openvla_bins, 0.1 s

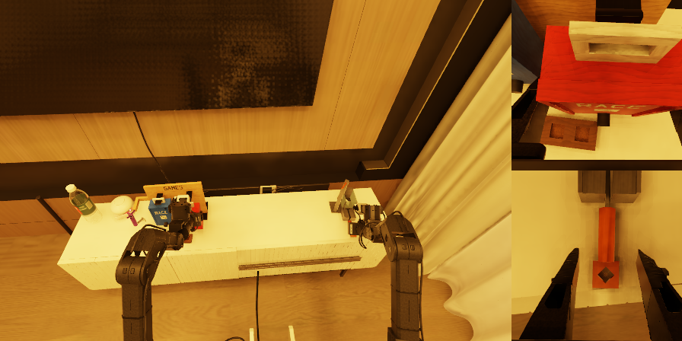R 431 245 1061, 2 11 99, 100 3 -2, 42. L -271 178 1003, -10 -18 98, 99 -6 9, 84. Camera 965, 1 -71 -71

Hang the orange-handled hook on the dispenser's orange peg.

129 129 133 128 128 128 106 128 127 129 128 129 128 173
